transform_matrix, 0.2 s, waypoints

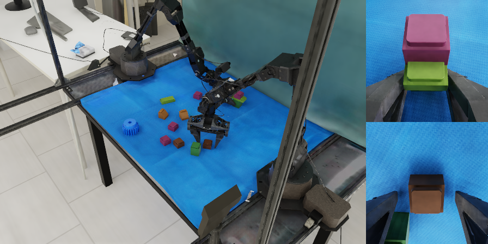R -64 -144 17, 0 0 -100, 59 -81 0, 57. L 211 -22 19, 24 -87 -42, -96 -27 0, 31. Camera -711 -804 891, 48 60 -64, 78 -63 0
right matrix: 0.810 0.587 0.002 -0.064 0.587 -0.810 -0.001 -0.144 0.001 0.002 -1.000 0.017; gripper: 0.057
left matrix: 0.111 -0.963 0.244 0.211 -0.406 -0.268 -0.874 -0.022 0.907 -0.002 -0.421 0.019; gripper: 0.031

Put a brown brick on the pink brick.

right gripper: 0.017
left gripper: 0.016
